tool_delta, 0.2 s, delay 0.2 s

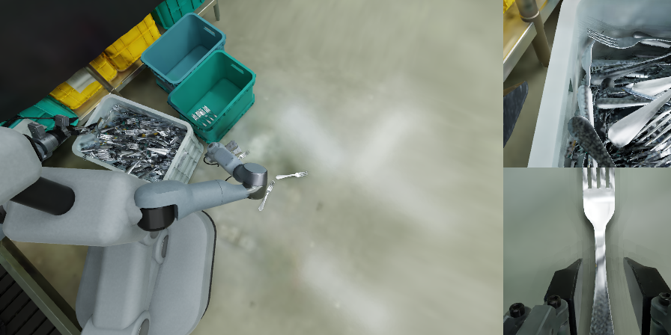R -100 1330 398, 23 96 15, 56 -1 -83, 29. L -796 991 494, 24 60 76, 96 -1 -29, 101. Camera 1365, 0 97 25, 100 0 0

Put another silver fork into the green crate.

R497500512500500501501
